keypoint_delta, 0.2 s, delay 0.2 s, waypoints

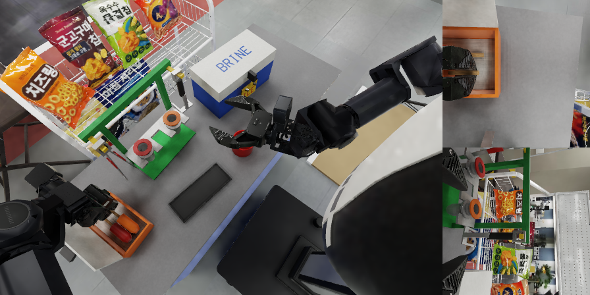R -26 529 354, -89 12 44, 44 0 90, 94. L -320 667 109, -12 99 9, 57 0 82, 7. Camera 704, 0 91 42, 100 0 0

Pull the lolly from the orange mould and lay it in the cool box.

R499498500500503499500502500 L500500499507500510493500490
